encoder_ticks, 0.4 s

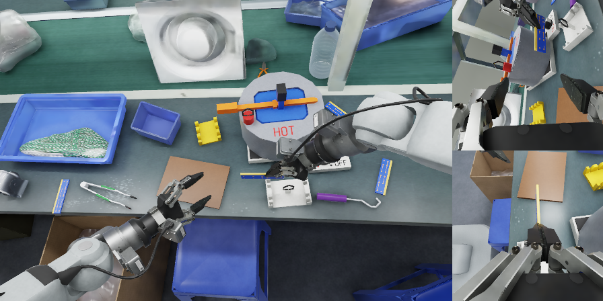R joints -121 -56 76 99 86 -12 -39, 434 45 124, -5 66 -75, 100 1 -6, 3. L joints 26 14 45 -129 1 -20 -18, 393 195 143, 70 -67 -25, -45 -14 -88, 69. Camera 141 34 850, 44 15 -89, 8 -99 -12
666,1407,2915,3177,3023,1912,1609,3,2349,2208,2557,583,2065,1820,1846,69

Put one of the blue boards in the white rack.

685,1475,2863,3201,2913,1976,1551,0,2344,2262,2501,537,1805,1797,2034,70
